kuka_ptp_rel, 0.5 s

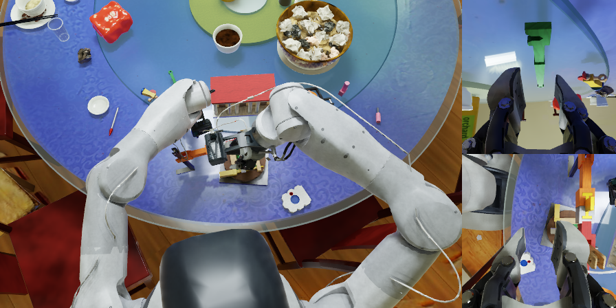R joints -138 61 155 -90 40 -47 66, 369 -16 280, -11 49 -86, 98 19 -1, 30. L joints -6 -87 37 -43 121 -50 30, 661 151 63, 45 21 -87, -41 91 0, 35. Camera 58 -22 1139, 36 1 -93, 1 -100 -1

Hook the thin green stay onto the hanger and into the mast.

R: GRIP(31.7)
L: PTP_REL {A1 0.73, A2 -2.64, A3 5.59, A4 4.04, A5 -4.92, A6 3.19, A7 0.01}
L: GRIP(35.2)
